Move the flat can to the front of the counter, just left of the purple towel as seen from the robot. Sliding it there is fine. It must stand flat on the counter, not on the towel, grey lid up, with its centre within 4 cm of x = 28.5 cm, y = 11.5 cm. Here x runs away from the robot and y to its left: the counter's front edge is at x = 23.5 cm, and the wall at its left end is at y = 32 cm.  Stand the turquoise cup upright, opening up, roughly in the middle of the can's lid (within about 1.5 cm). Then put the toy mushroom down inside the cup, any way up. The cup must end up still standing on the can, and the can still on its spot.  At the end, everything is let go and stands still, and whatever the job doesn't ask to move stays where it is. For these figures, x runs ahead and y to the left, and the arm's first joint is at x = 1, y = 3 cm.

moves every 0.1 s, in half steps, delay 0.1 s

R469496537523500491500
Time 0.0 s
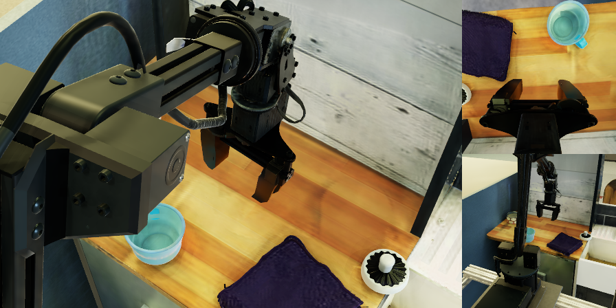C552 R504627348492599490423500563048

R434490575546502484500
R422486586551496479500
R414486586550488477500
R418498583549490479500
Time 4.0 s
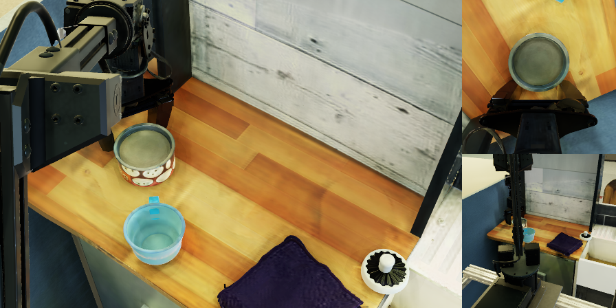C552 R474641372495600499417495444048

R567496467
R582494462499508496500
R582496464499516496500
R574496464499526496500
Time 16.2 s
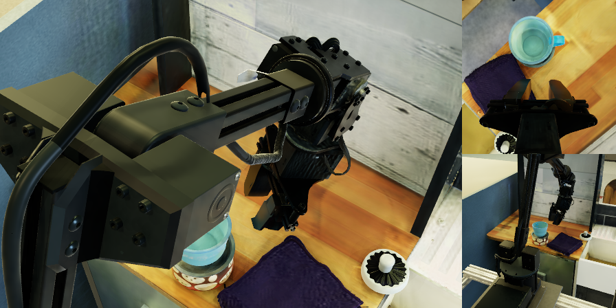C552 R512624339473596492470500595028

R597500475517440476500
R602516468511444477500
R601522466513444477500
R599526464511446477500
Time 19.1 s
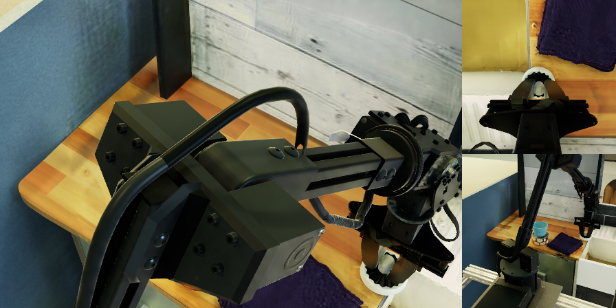C552 R539639331499600498418500558013

R457422507
R426436506
R404452508
R395458508498494502490
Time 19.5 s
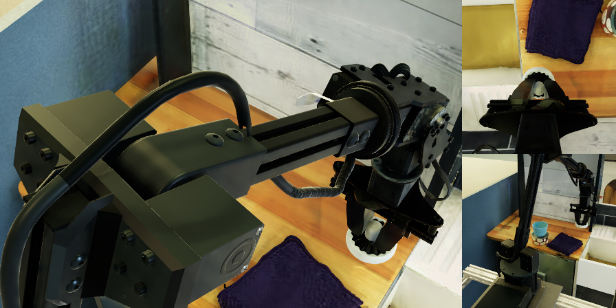C552 R529624332500600499420501561013

R395458508500494500490
R395464506
R393466507500494500490
R393470505500494500490
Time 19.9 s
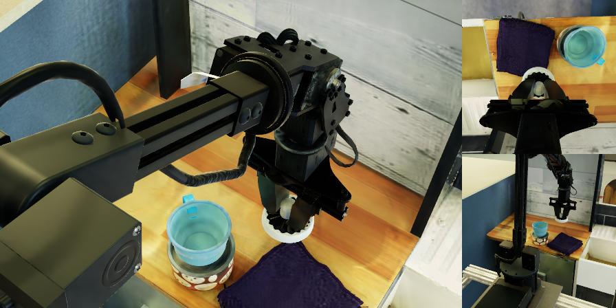C552 R509617333500600499421500561013

R393476507500492498490
R424512508500492500490
R457544509502492500490
R486534503
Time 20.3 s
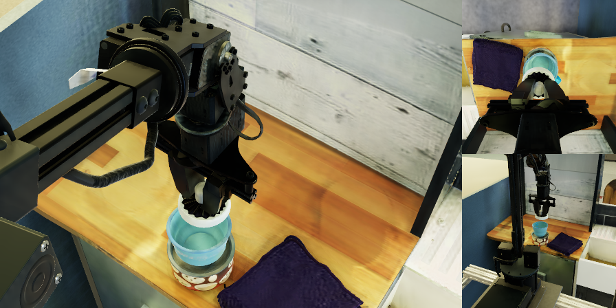C552 R495617335501600501419500559013

R497512497
hold
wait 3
R497522497
R494542493
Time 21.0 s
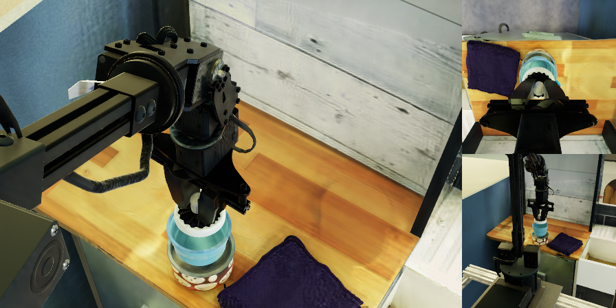C552 R495620335501600501419500559013

R496546491
R496540493
R498522498498498502514
R498510498498498502512
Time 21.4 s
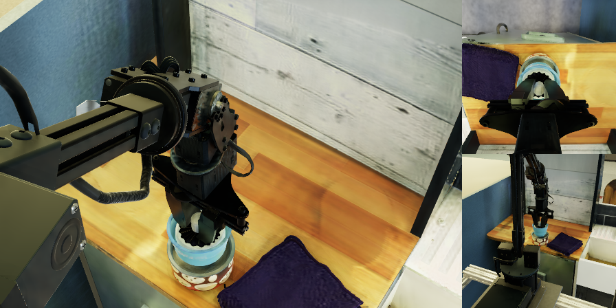C552 R495627334501600500419501559014

R498504498500498500509
R498502498
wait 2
R501480506
R505458513502500500500
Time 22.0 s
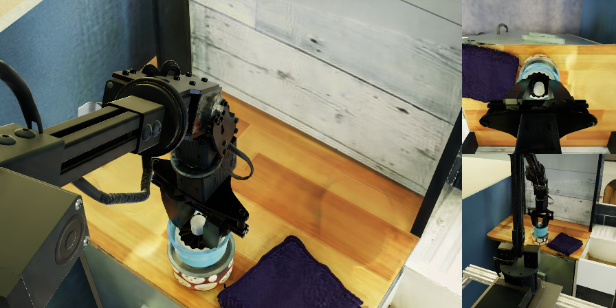C552 R494627333500600499419501558023

R507442513
R506432511
R505420505503500497524
R505410503502500498524
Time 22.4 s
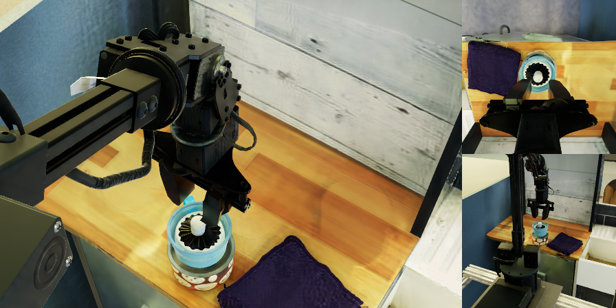C552 R495615335499600498419501558033

R503446503503500497515
R499486504504500499500
R498504500
hold
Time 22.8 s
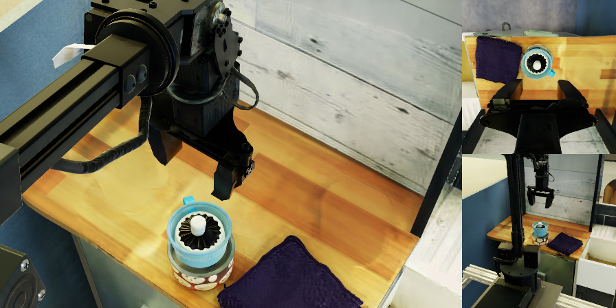C552 R495608336500600500419500558047

hold
hold
hold
hold
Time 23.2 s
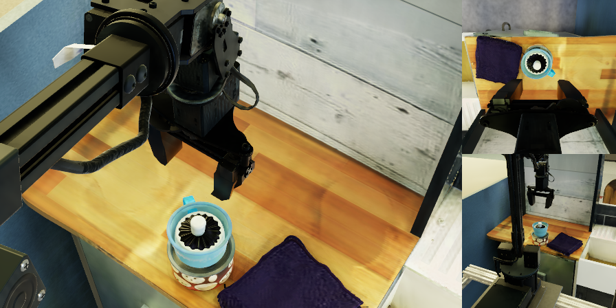C552 R495608336500600500419500558047

hold
hold
hold
hold
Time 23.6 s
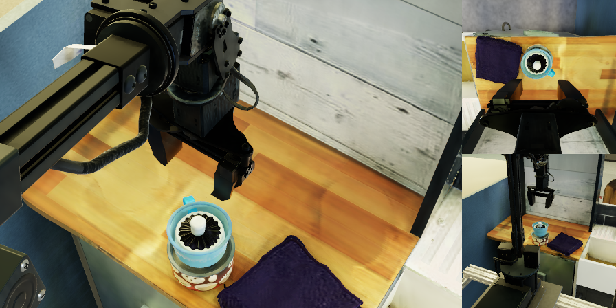C552 R495608336500600500419500558047

hold
hold
hold
hold
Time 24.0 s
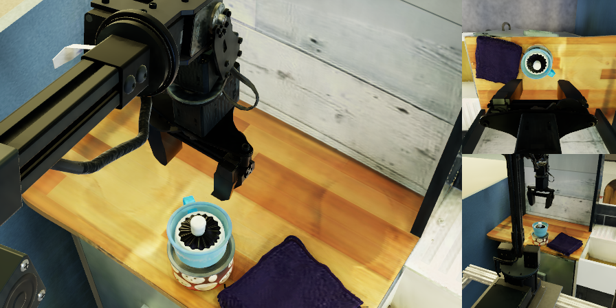C552 R495608336500600500419500558047

done
